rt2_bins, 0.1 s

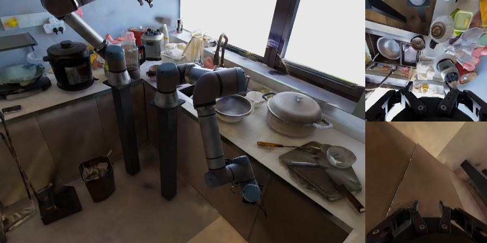R -31 -810 -160, 72 26 -64, -34 94 0, 62. L 371 266 525, 50 -2 -87, 4 100 0, 88. Camera -960 -1035 897, 65 47 -60, 60 -80 2

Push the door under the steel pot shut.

0 130 127 128 128 128 128 74 128 128 128 128 128 128 0
